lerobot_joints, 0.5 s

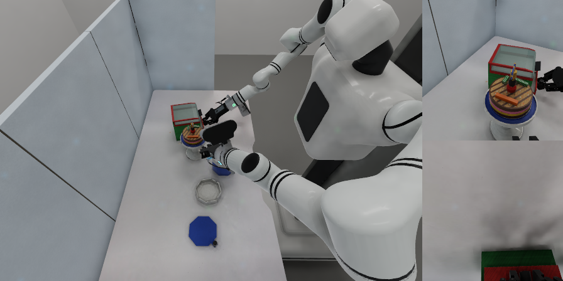R joints 3 88 -140 -86 -44 20 -85, 410 -254 51, 79 18 -58, -22 98 0, 23. L joints -57 -71 165 96 156 7 -235, 394 8 175, 38 -67 -64, -87 -50 0, 16. Camera 375 431 730, 0 -64 -77, -100 -1 0
{"right_j1.pos": 3.4, "right_j2.pos": 88.3, "right_j3.pos": -140.4, "right_j4.pos": -85.5, "right_j5.pos": -43.6, "right_j6.pos": 20.4, "right_j7.pos": -84.8, "right_grip.pos": 38, "left_j1.pos": -56.9, "left_j2.pos": -71.4, "left_j3.pos": 165.1, "left_j4.pos": 96.4, "left_j5.pos": 155.9, "left_j6.pos": 6.5, "left_j7.pos": -235.4, "left_grip.pos": 26}

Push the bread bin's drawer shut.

{"right_j1.pos": 6.7, "right_j2.pos": 88.7, "right_j3.pos": -140.7, "right_j4.pos": -83.8, "right_j5.pos": -41.5, "right_j6.pos": 21.0, "right_j7.pos": -85.0, "right_grip.pos": 38, "left_j1.pos": -56.9, "left_j2.pos": -71.4, "left_j3.pos": 165.1, "left_j4.pos": 96.4, "left_j5.pos": 155.9, "left_j6.pos": 6.5, "left_j7.pos": -235.4, "left_grip.pos": 25}
